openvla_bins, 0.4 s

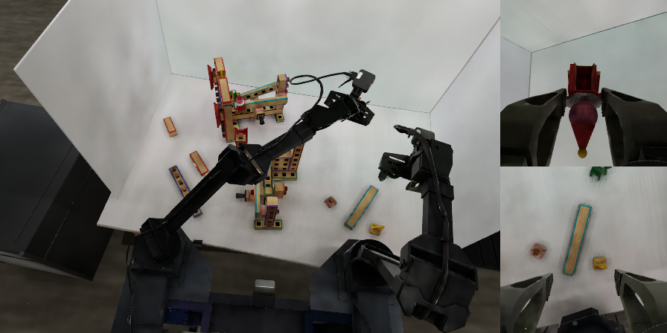R 411 45 843, 6 36 93, 91 36 -20, 66. L 342 -196 976, 48 -22 85, -78 -55 30, 34. Camera 996, 1 -50 -87

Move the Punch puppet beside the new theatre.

129 128 128 128 128 127 253 130 145 139 119 122 130 0
